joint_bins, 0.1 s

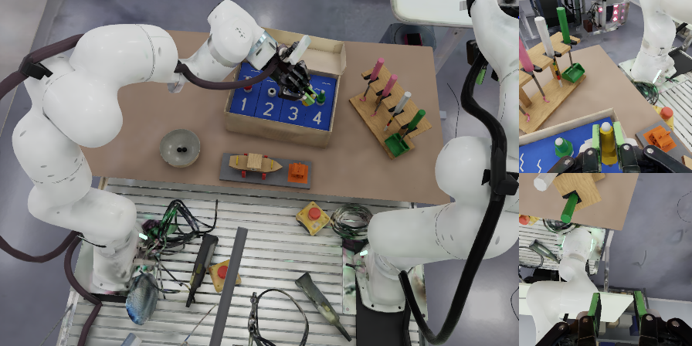R joints 4 -12 -12 -98 -14 60 -25, 345 -523 392, -47 -12 -87, 28 -96 -2, 41. L joints -10 12 -31 -113 -63 122 109, 375 -136 204, -37 -77 -52, -92 38 9, 14. Camera -248 -25 1162, 37 1 -93, 8 -100 1

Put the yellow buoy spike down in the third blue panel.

128 128 128 128 128 128 128 124 133 137 129 132 123 118 142 0
